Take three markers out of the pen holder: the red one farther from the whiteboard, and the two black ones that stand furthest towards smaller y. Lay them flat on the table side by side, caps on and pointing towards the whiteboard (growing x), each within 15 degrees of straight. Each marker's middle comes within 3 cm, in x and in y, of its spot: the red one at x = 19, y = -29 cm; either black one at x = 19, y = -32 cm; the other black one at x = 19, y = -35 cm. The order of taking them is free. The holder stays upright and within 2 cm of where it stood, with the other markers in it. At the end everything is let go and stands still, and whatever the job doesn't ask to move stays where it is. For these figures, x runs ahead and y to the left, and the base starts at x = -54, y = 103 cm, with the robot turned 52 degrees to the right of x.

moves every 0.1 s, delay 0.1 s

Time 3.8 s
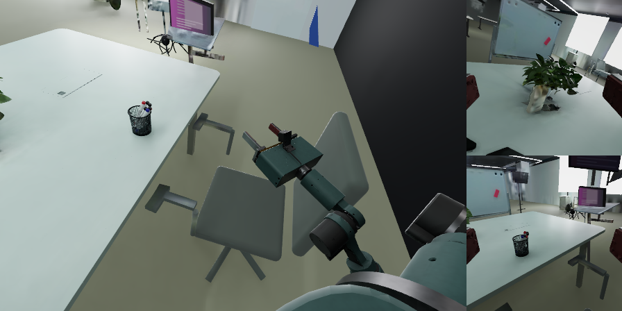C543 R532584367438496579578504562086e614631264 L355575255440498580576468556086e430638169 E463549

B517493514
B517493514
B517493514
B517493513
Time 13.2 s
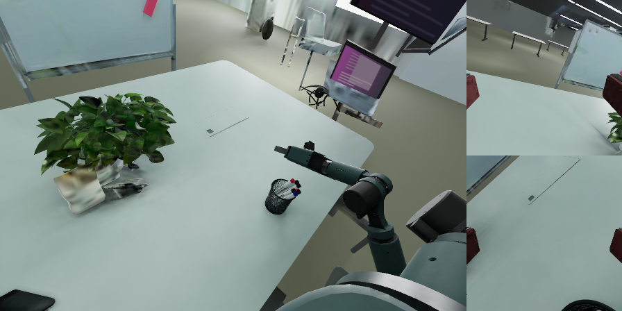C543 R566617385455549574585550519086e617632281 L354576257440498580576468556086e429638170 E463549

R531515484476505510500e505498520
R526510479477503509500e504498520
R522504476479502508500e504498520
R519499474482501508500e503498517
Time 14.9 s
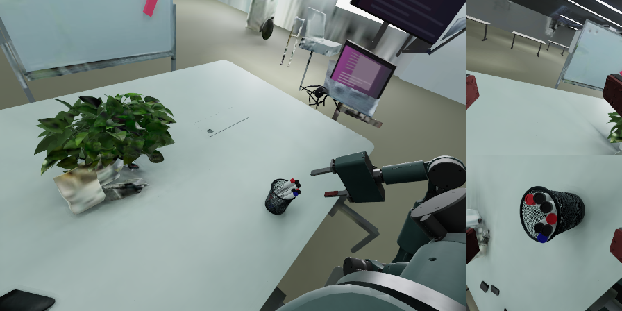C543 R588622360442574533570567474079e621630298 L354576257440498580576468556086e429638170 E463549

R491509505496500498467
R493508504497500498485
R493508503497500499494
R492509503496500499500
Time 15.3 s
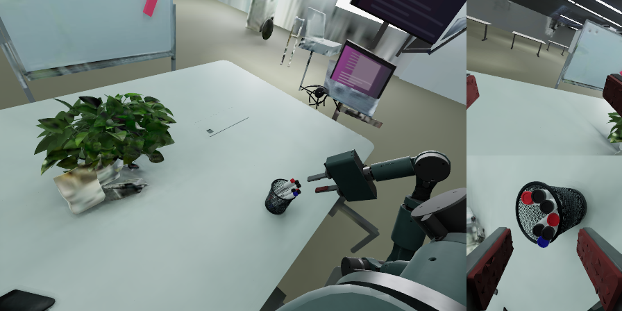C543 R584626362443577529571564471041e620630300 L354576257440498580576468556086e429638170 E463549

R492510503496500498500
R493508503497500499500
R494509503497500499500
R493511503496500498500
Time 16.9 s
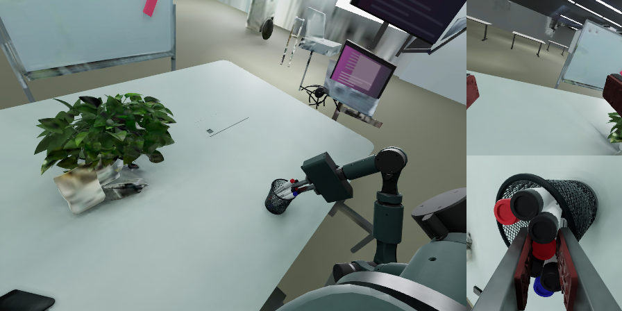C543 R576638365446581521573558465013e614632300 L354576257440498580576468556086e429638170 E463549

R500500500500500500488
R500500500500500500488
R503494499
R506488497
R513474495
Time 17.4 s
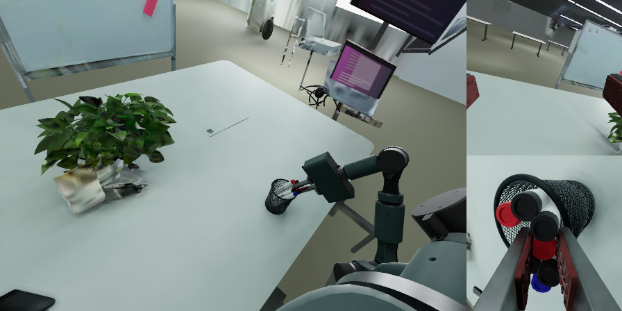C543 R577637365446582520574557464013e616631302 L354576257440498580576468556086e429638170 E463549

R519463493
R523456493
R525452492
R519449493
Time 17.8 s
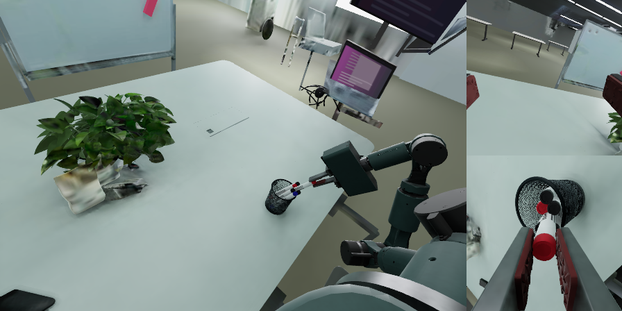C543 R585621361446582520573557463013e622625312 L354576257440498580576468556086e429638170 E463549

R513447496
R507470499
R502493500e509493501
Re505498497
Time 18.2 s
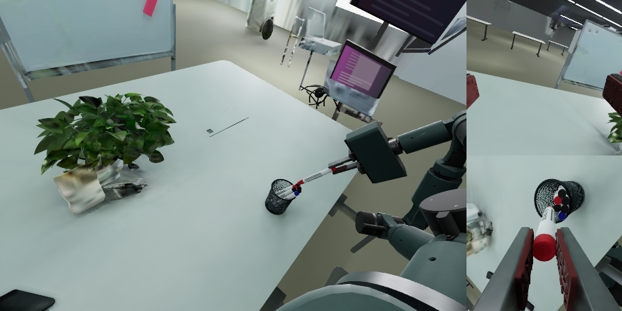C543 R590604360446581521573558464013e631614323 L354576256440498580576468556086e429638170 E463549

hold
hold
hold
R499500504499502501490e500500500
R498498514496508505490e499500502
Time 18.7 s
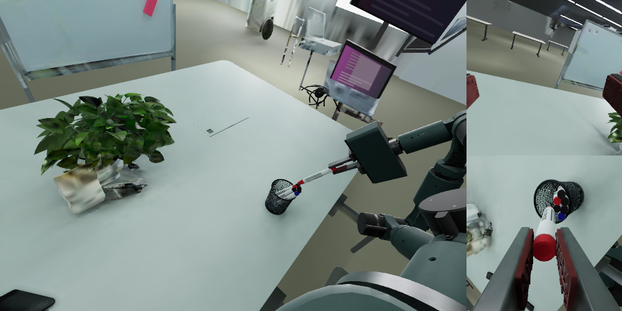C543 R590604360446581521573558464013e632614322 L354576256440498580576468556086e429638170 E463549

R498497528492515510490e497500503
R500497541489522514490e496500505
R504500552486527516490e495500506
R508505561483531518490e494499507
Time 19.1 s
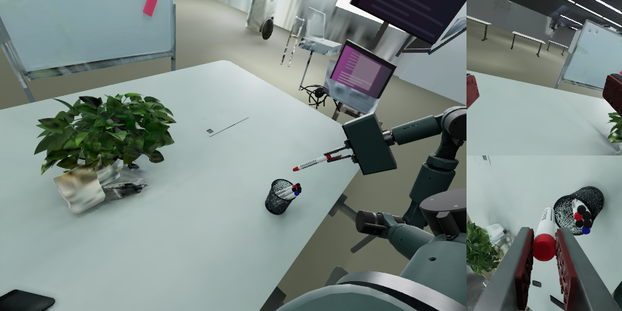C543 R589604374439575525550561438013e630614323 L354576257440498580576468556086e429638170 E463549

R514512567481534519490e493500507
R521521568480535518490e493499508
R526530566479536517490e492499508
R529538560480535515490e492499507
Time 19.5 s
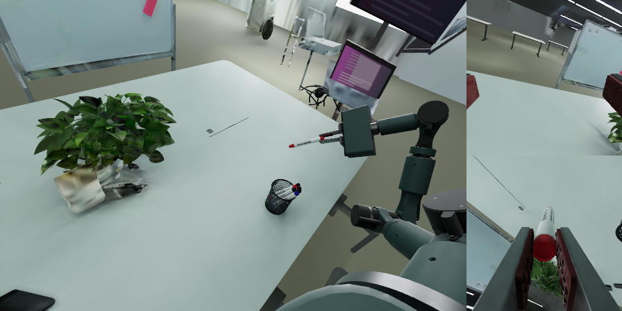C543 R597611403436567538492544410013e627613327 L354576257440498580576468556086e429638170 E463549

R529543552481532512490e493499507
R528545543482529510490e494498507
R525544533485525508490e494499506
R521540523488520506490e495499505
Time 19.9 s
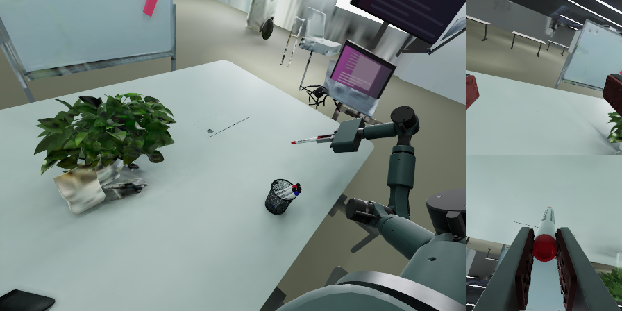C543 R609629424445568548444513418013e625613330 L354576257440498580576468556086e429638170 E463549

R515531515491514504490e497499504
R508517508495508502490e498499503
R503506502498502501490e499499501
hold
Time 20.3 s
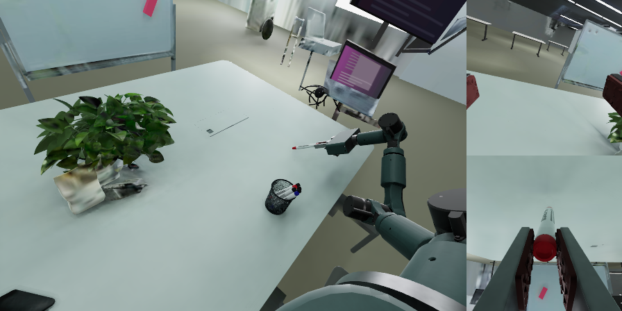C543 R614641430450571550430501428013e623613331 L354576256440498580576468556086e429638170 E463549

hold
hold
hold
R501505499
R503511497
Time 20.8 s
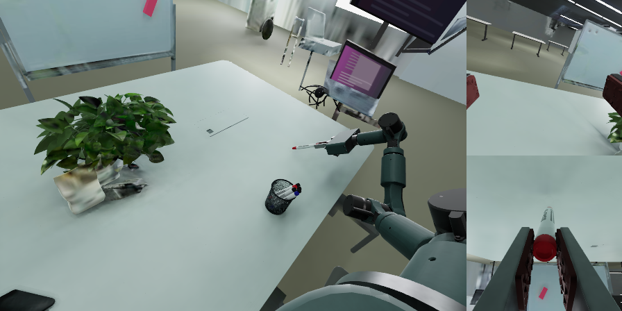C543 R615641430450571550430501428013e623613331 L354576256440498580576468556086e429638170 E463549

R503513496
R503513495
R503513495
R504513496
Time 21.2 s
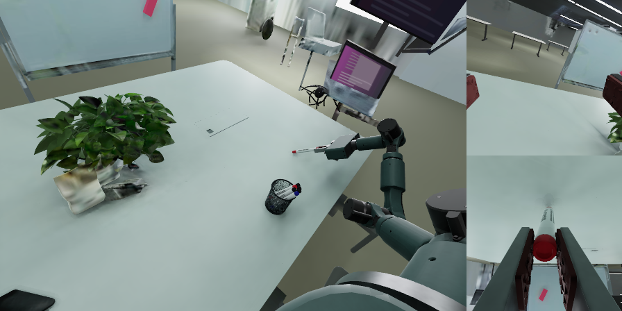C543 R616646428450571550430501429013e623615329 L354576256440498580576468556086e429638170 E463549

R504513496
R503513495
R503513495
R503514495
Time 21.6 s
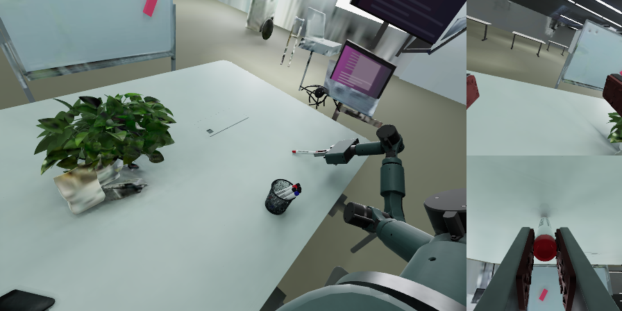C543 R617650427449570551430501429012e624616326 L354576257440498580576468556086e429638170 E463549

R503514495
R503514495
R502510496
R501510497
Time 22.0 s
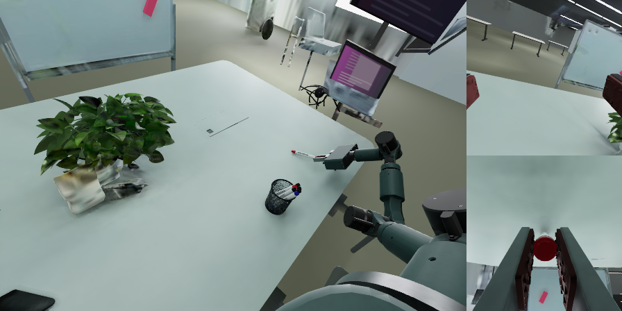C543 R619656425449570551430501429012e624618324 L354576256440498580576468556086e429638170 E463549

R501513498
R501515497
R500512498
R500509499
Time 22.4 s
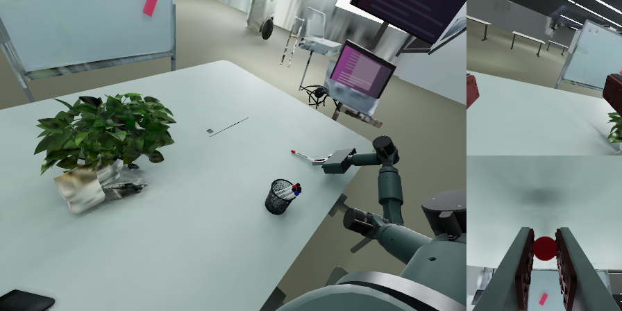C543 R619661424449570551430501429013e623619323 L354576257440498580576468556086e429638170 E463549

R500505499500501500514
R500502499500501500510
hold
hold
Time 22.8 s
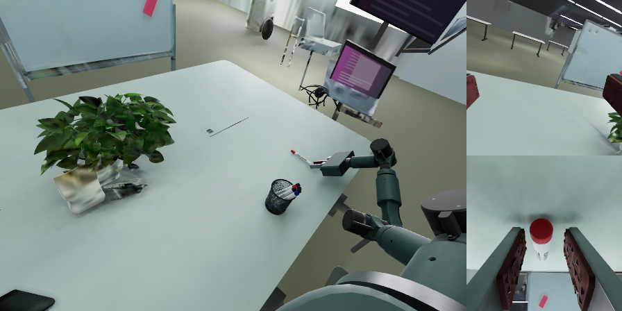C543 R619664423450570550430500429023e623619322 L354576256440498580576468556086e429638170 E463549

hold
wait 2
R501493499
R503487497
R504471497500500500519
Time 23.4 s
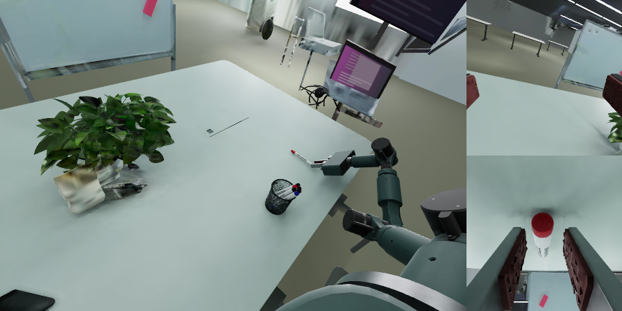C543 R619662423450570550430500429023e623619322 L354576256440498580576468556086e429638170 E463549

R503458497500500500519
R502474498500499499507
R501495500
R500500500
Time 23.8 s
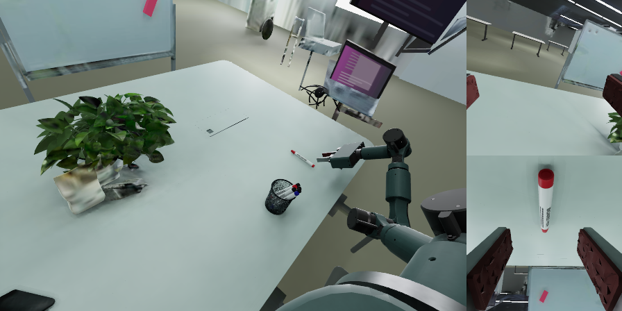C543 R621650422450571550430501429042e626617323 L354576256440498580576468556086e429638170 E463549

hold
hold
R498498499501499499500e500501499
R496491495504493495500e502501497
R491482490508486490500e505500494
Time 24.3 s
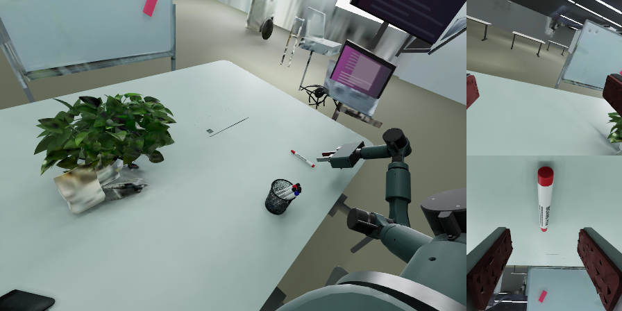C543 R621649421450571550432504427042e626617323 L354576256440498580576468556086e429638170 E463549

R485475485511480486500e507501491
R479472478514473482500e509500489
R471472470515468480500e510500487
R466474462515465479500e511500486
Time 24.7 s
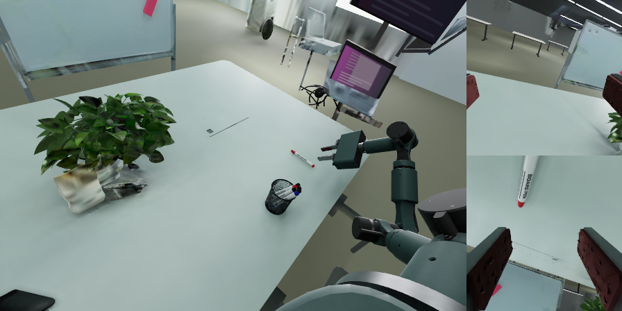C543 R613638414451574546465531412042e629618319 L354576256440498580576468556086e429638170 E463549

R462477455516462478500e511499486
R461482448515460479500e512499486
R462488444513460480500e511498487
R467493444511461482500e510497488
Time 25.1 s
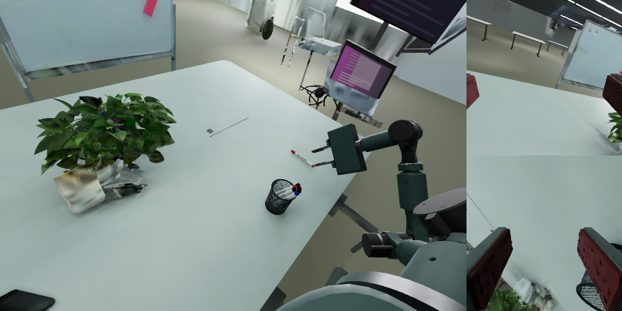C543 R597629393452581535531553421042e634617313 L354576256440498580576468556086e429638170 E463549

R473497447509465485500e509497490
R479498453508471488500e507498491
R486499464505478492500e505498493
R493500479502487495500e504498496
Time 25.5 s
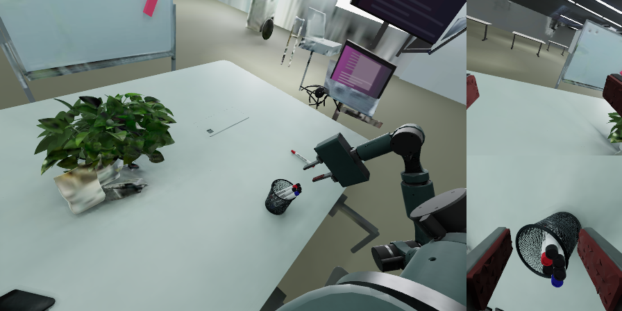C543 R586627372456586523574550455042e638616309 L354576256440498580576468556086e429638170 E463549

R497500492501496498500e501499498
hold
hold
hold
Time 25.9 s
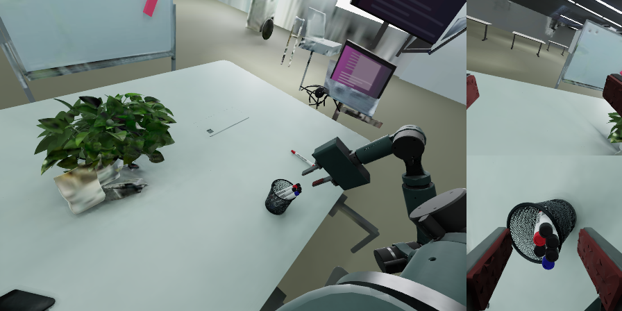C543 R584627368456587521579548462042e638616308 L354576256440498580576468556086e429638170 E463549

hold
R498505500500500500492
R495511500500500500492
R494513500
R493512500501500500500
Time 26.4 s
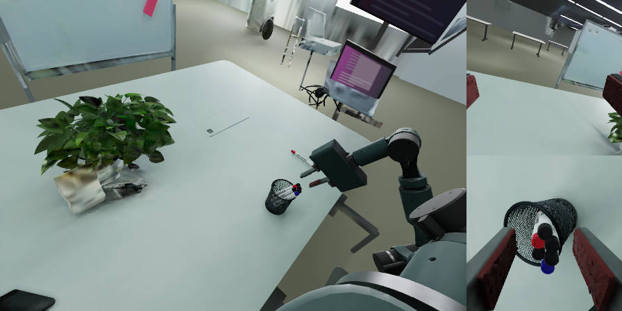C543 R583630368456587521579548462035e637617307 L354576256440498580576468556086e429638170 E463549

R496507500
R496508501
R495511502
R496509502
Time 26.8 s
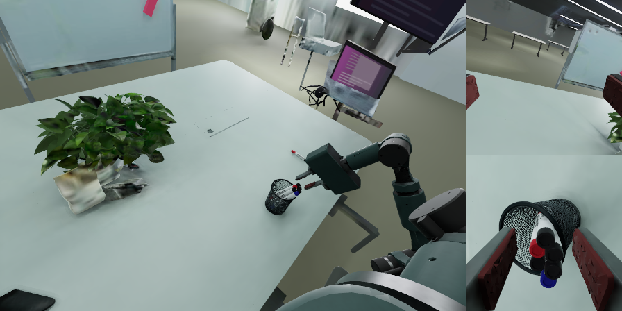C543 R580634369456587522579549463035e636619304 L354576256440498580576468556086e429638170 E463549

R496507502
R496508502
R497506501
R499504500
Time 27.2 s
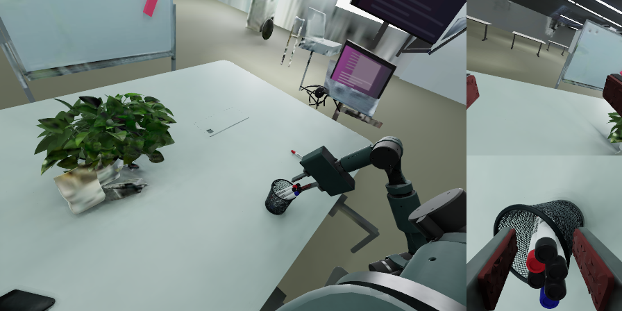C543 R579637370456587522579549463035e634621303 L354576256440498580576468556086e429638170 E463549

R500502500500500500465
R500500500500500500465
R500500500500500500481
R500500500500500500489
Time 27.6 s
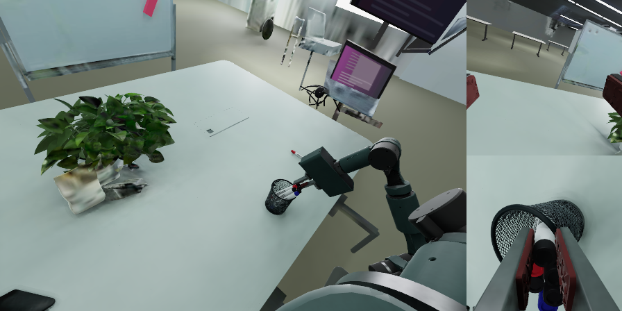C543 R579638369456587522579549463012e634621303 L354576256440498580576468556086e429638170 E463549

R500500500500500500489
R500500500500500500489
R502494499
R505488498
R512474495
R517462492
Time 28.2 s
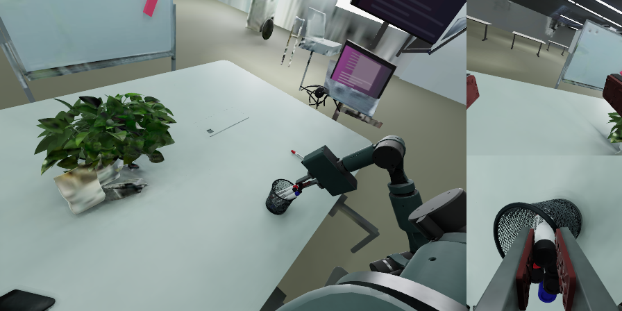C543 R581634369457588521579548462012e636619304 L354576256440498580576468556086e429638170 E463549

R520454491
R521451490
R516450493
R511451496
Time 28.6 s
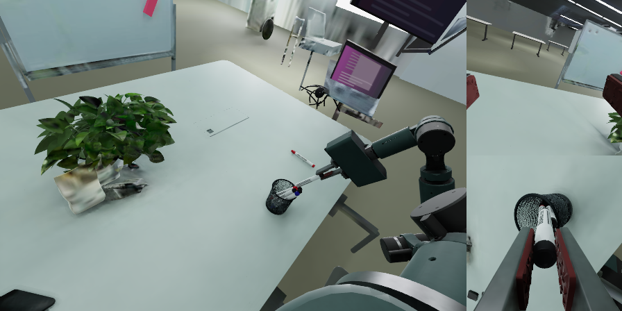C543 R589615364457588521579548462012e643610312 L354576257440498580576468556086e429638170 E463549

R506472498
R502493500
hold
hold
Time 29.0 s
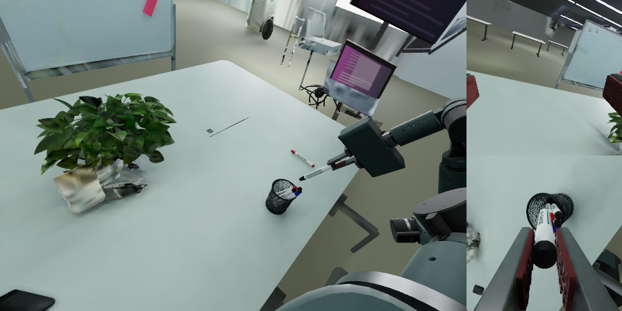C543 R591605364456587522579549462012e647602318 L354576256440498580576468556086e429638170 E463549

R499500503499502501490e500499501
R500498513498507503490e498500503
R502497525497512507490e495502504
R504497536496517511490e493504505
R507497546494523514490e491505507
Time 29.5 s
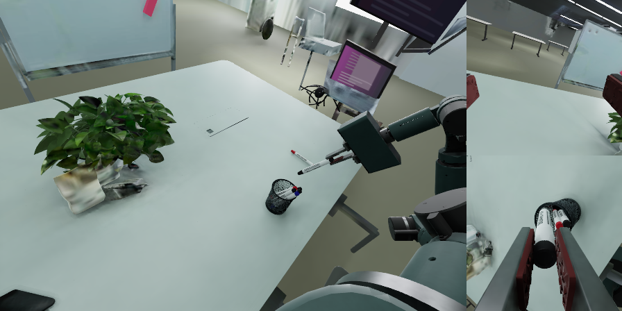C543 R591604371453585524569552450012e645603319 L354576256440498580576468556086e429638170 E463549

R511499553492526516490e490504509
R516503558490528517490e488504511
R521508561489530518490e487504512
R525515561488531518490e486504512
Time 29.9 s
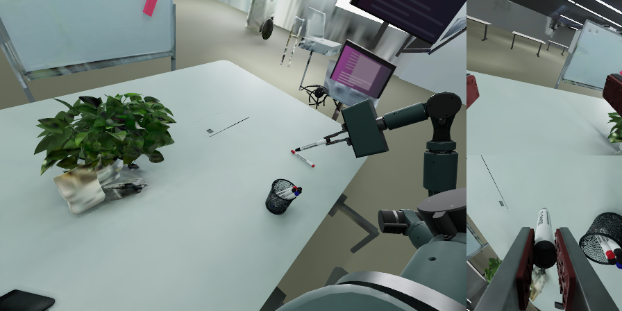C543 R597605395445576535528556422012e641604323 L354576256440498580576468556086e429638170 E463549

R527521558486531518490e485504513
R527528553486530518490e485503513
R525533547486528516490e485502512
R523537540485526515490e486500513
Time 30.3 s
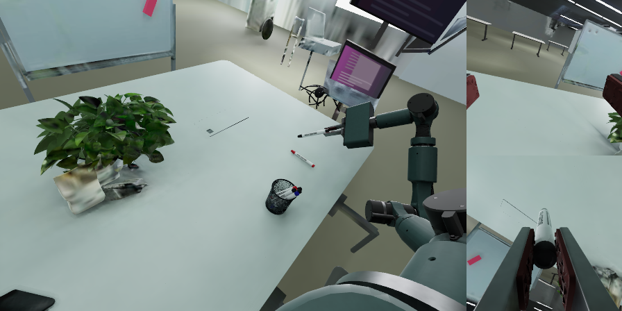C543 R609615419445570546474538411012e635606328 L354576256440498580576468556086e429638170 E463549

R519539533486523513490e486500513
R515540526487520511490e488499511
R510537519488516509490e490499510
R506530513490512507490e491498509
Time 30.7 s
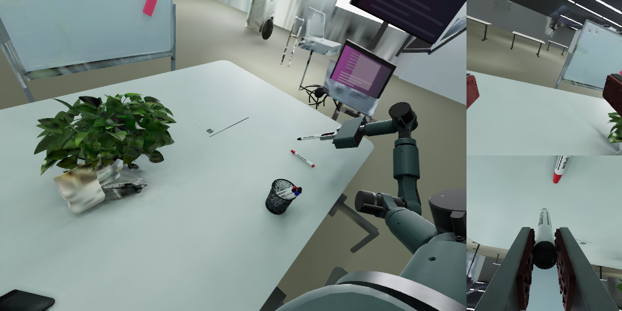C543 R617632433448570550440512421012e629606333 L354576256440498580576468556086e429638170 E463549

R503522509493509505490e493499506
R501513505496505503490e496500503
R500505501e499500501
hold
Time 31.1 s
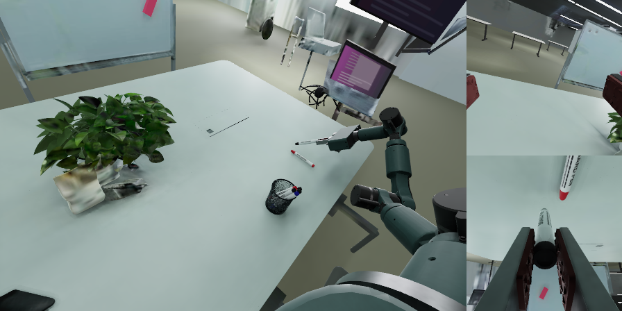C543 R618640436449571549431501427012e627606336 L354576256440498580576468556086e429638170 E463549

hold
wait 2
R502505498
R504510497
R504512496
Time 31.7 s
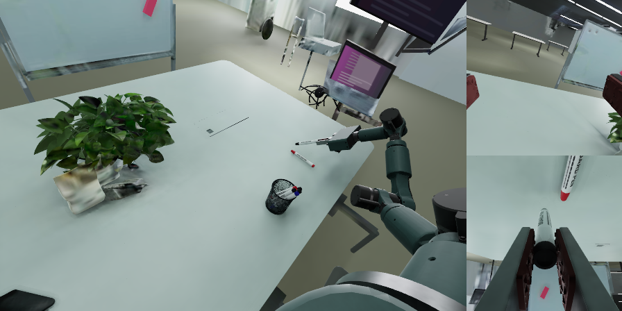C543 R619641436449571549431501428012e627606335 L354576256440498580576468556086e429638170 E463549

R504512495
R505513495e508504490
R505513495e508503490
R505512495
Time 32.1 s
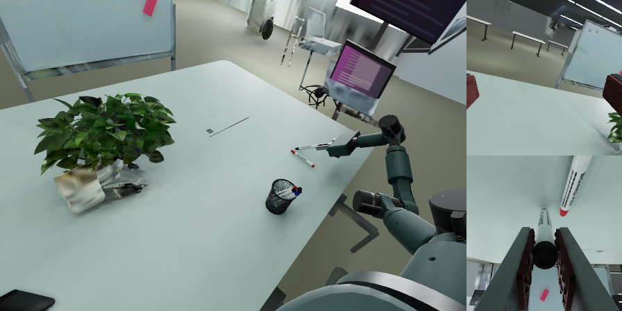C543 R620647434449570549431500428012e629607333 L354576256440498580576468556086e429638170 E463549

R504512495
R504509496
R503509497
R503512496
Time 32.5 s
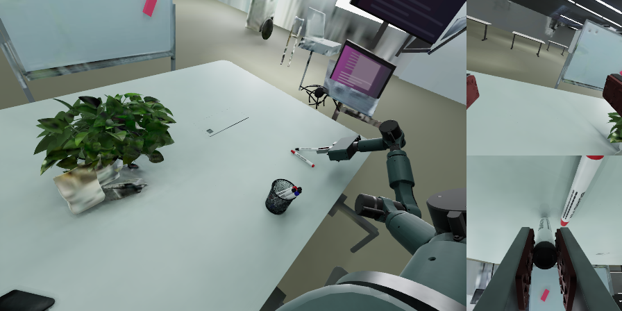C543 R622650432449570550431501428012e630608331 L354576256440498580576468556086e429638170 E463549

R504514495
R504514495
R504511496
R503512497
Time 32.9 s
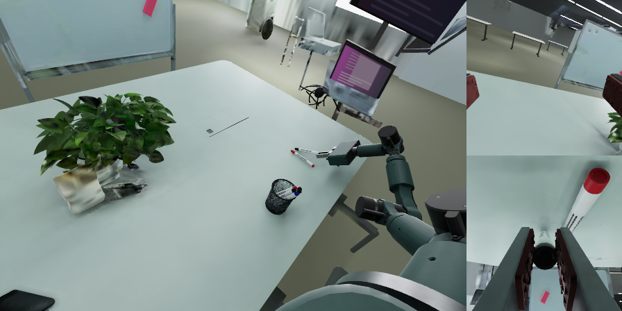C543 R624655431449570550431501428013e630609329 L354576256440498580576468556086e429638170 E463549

R502514497
R501514497
R501509498
R500507499
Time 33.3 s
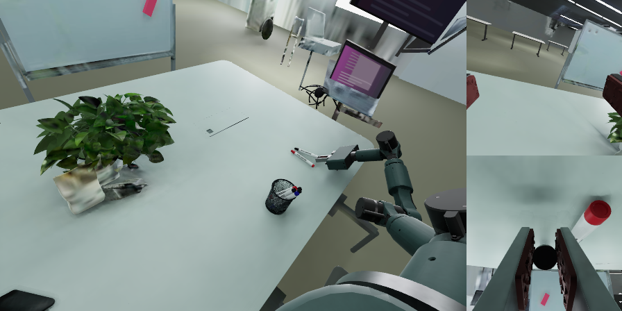C543 R625661430449570550431501428012e630610328 L354576256440498580576468556086e429638170 E463549

R500508499
R500505500500501500514
R500502500500501500511
hold
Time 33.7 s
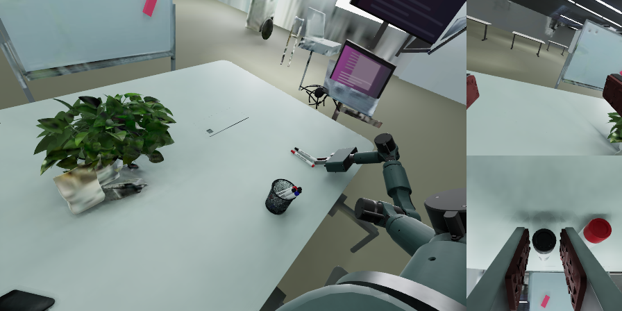C543 R625663429449570550431500428022e630610328 L354576256440498580576468556086e429638170 E463549

hold
hold
hold
R501493498
R503487497
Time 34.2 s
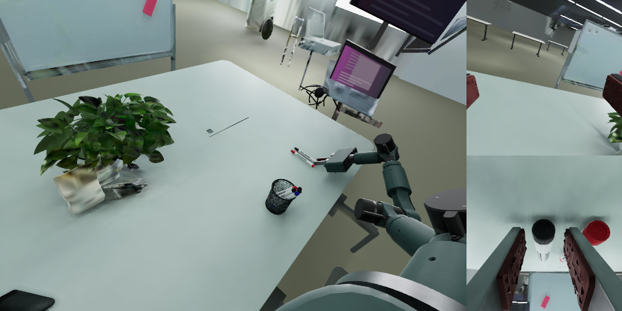C543 R625663429449570550430500428024e630610328 L354576256440498580576468556086e429638170 E463549

R503471497500499500519
R503458497500500500518
R503474499501500499506
R501494500
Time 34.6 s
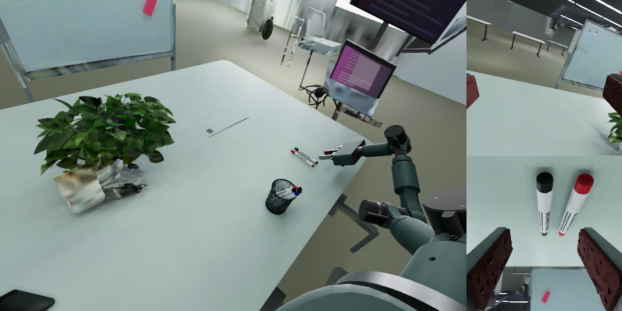C543 R627651428450570550430501428042e632610327 L354576256440498580576468556086e429638170 E463549

hold
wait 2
R500499499e501500499
R502495497501498498500e503500497
R503490495503497495500e506500494
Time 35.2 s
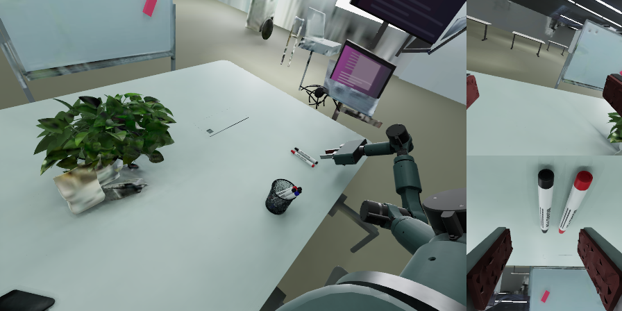C543 R627650428450571550431502428042e633609326 L354576256440498580576468556086e429638170 E463549

R502486493504496493500e508501489
R500483490505493491500e510500487
R496480486505491489500e512500485
R491479482505489488500e514499483
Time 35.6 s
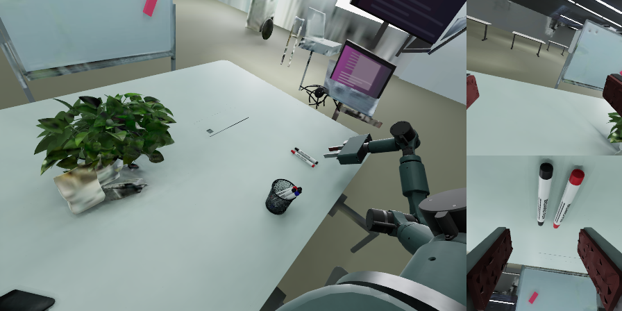C543 R627643424454573550438515423042e637610322 L354576256440498580576468556086e429638170 E463549

R485479478506487488500e516498480
R478480473506486487500e517497478
R472483467505484487500e516496478
R467486462504482488500e516494480
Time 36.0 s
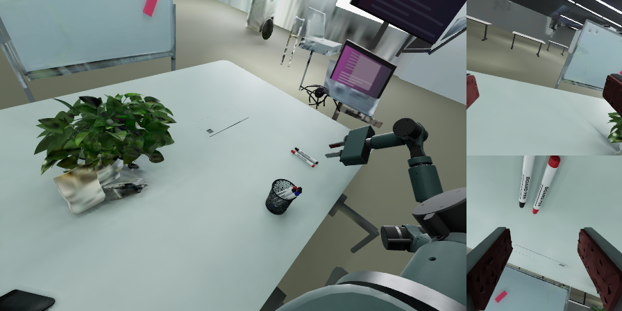C543 R619634414458577548459532414042e644608314 L354576256440498580576468556086e429638170 E463549

R464489457503481489500e516492480
R463492452502480490500e516491480
R463495449501480491500e515490481
R464497447501481492500e514490483
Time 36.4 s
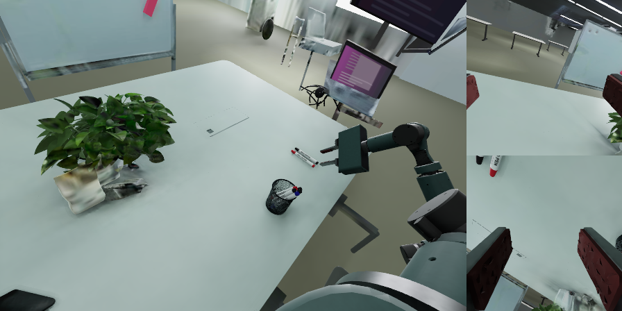C543 R604629395458582540491540409042e650605305 L354576257440498580576468556086e429638170 E463549

R467499446500482493500e513490484
R472500449499483494500e511489487
R477500454499486495500e509491489
R482500461499489497500e507492491
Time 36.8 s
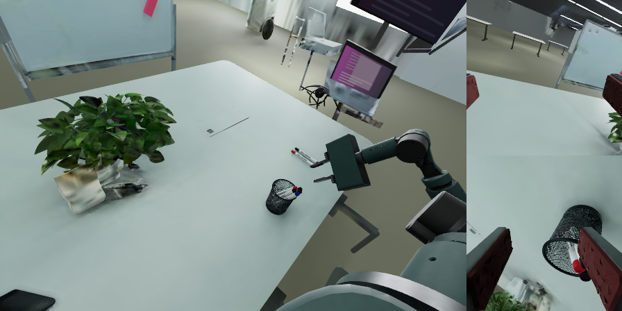C543 R590628373457586529519540410042e655601299 L354576257440498580576468556086e429638170 E463549

R487500471499491498500e505494493
R494500483499495499500e503496497
R498500493e501499499
R499500498
